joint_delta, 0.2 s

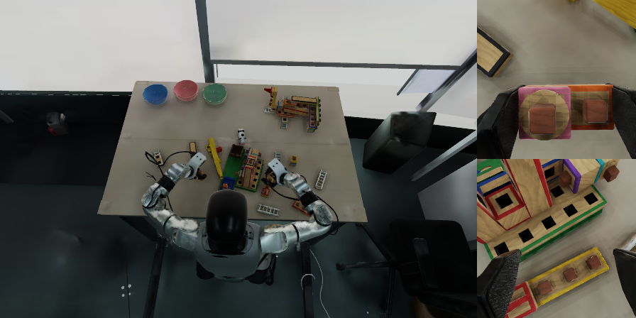R joints -44 -73 39 -8 65 39 21, 327 -152 82, 50 51 -70, 71 -70 -1, 74. L joints -61 64 -47 3 -65 64 -12, 338 158 50, 40 -32 -86, -61 -80 1, 63. Camera -180 -18 1139, 48 0 -88, 4 -100 2

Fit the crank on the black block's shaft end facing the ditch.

R500500500500500500500501 L512561486533538454421459
